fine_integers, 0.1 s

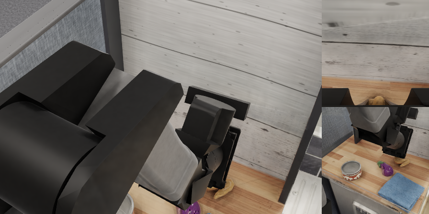R 391 -14 19, 79 5 -61, 6 -100 -1, 26. Camera -35 -141 612, 62 32 -71, 46 -89 0
39142,-1436,1905,-27899,-819,-13696,2568

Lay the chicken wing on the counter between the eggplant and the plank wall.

39383,-1428,1834,-27897,-821,-13726,359
